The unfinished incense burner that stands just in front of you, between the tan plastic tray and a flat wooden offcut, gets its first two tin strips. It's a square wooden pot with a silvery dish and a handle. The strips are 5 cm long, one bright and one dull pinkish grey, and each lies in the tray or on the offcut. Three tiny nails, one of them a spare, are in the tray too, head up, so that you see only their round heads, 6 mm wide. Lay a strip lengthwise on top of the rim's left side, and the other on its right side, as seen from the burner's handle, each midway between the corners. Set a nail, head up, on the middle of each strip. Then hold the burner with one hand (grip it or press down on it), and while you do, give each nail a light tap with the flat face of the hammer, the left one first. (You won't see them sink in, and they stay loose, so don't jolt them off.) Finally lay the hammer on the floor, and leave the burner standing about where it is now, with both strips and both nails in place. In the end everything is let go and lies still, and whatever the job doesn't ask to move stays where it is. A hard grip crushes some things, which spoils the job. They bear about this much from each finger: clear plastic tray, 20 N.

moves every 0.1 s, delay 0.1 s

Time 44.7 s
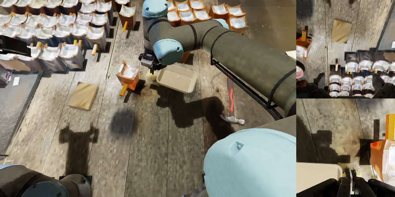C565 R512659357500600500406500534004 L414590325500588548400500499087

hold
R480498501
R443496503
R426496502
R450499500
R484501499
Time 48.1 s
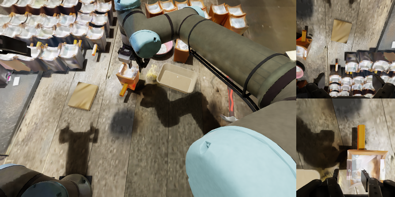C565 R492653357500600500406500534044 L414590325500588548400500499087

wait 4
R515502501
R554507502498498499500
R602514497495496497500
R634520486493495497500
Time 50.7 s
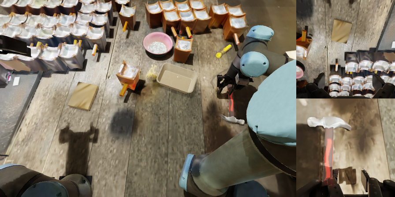C565 R609682336497597476402501518044 L414590325500588548400500499087

R519507489
R505502496
hold
hold
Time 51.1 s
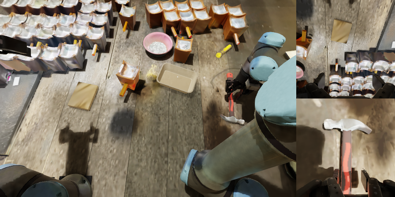C565 R614684334496597475402500517044 L414590325500588548400500499087

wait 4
R501506500
R502512500
R503516499
R503515499
R503512499
R502508500500499500460
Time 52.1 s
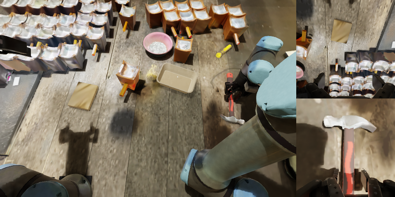C565 R615688333496597475402500517044 L414590325500588548400500499087

R501504500500499500460
R500501500500500500460
R499501500500500500472
R499501500500500501474
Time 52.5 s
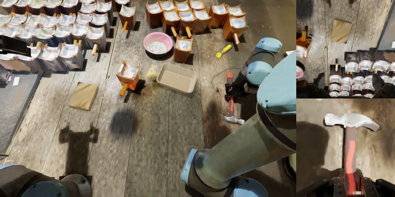C565 R615690333496597475401500517025 L414590325500588548400500499087

R499501500500500501474
R499501500500500501474
hold
hold
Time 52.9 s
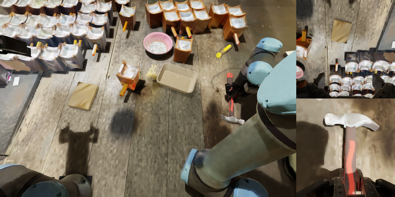C565 R615690333496597475401500517025 L414590325500588548400500499087

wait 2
R499495500
R499489500
R500483500
R501482502
R501482502
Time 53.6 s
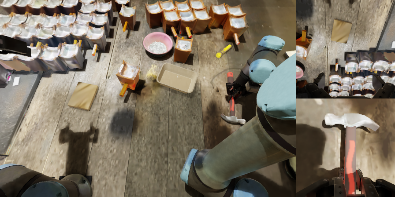C565 R615685333495597474401499517025 L414590325500588548400500499087

R501482502
R501483501
R501490501
R501495502
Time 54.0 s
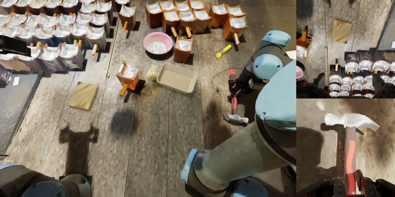C565 R615680333495597474401499517025 L414590325500588548400500499087

R501499502
R500499502
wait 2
L500500500500500500460
L500500500500500500460
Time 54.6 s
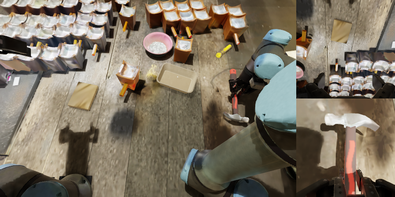C565 R615680333495597475401500517025 L414590325500588548400500499087

L500500500500500500460
L500500500500500500468
L500500500500500500483
L500500500500500500493
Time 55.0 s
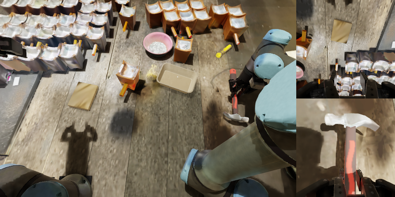C565 R615680333495597475401500517025 L414590325500588548400500499040

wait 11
L504504503499501499500
L515516513497503497500
L531535525494506493500
L546554536491509489500
